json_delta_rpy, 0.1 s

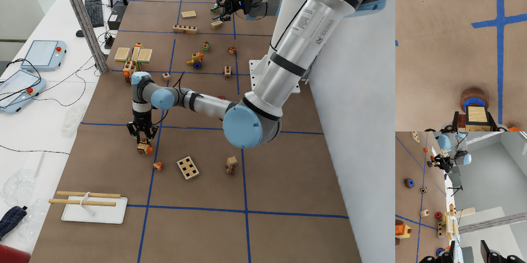R 353 -159 278, 85 51 -14, 26 -15 95, 45. L 657 519 51, 6 37 -93, -99 16 0, 43. Camera 385 1124 1007, 2 -57 -82, -100 -4 0

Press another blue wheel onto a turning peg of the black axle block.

{"right": {"grip": 0.52}, "left": {"position": {"x": 0.1, "y": -0.2, "z": -0.6}, "grip": 0.04}}
